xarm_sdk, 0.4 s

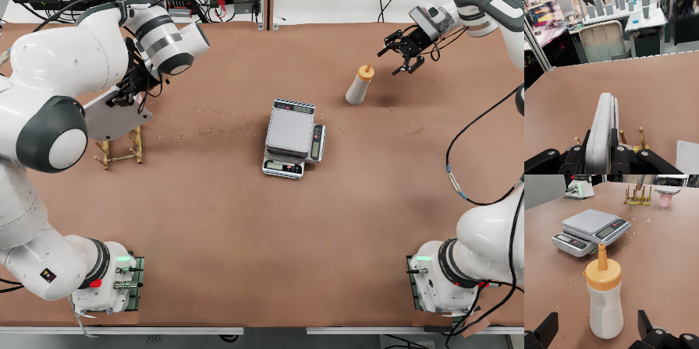R 660 -397 152, -37 76 -54, 90 44 0, 84. L 461 489 235, -26 86 -45, 96 18 -22, 21. Camera -90 33 1036, 36 0 -93, 0 -100 0
right.set_servo_cartesian([659.6, -397.1, 151.6, -179.6, -57.6, 115.8])
right.set_gripper_position(846)
left.set_servo_cartesian([460.6, 489.5, 234.7, -154.1, -60.2, 77.8])
left.set_gripper_position(212)

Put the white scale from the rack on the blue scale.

right.set_servo_cartesian([659.5, -397.1, 151.7, -179.7, -57.6, 115.8])
right.set_gripper_position(845)
left.set_servo_cartesian([466.2, 489.3, 259.7, -154.8, -60.2, 78.4])
left.set_gripper_position(5)
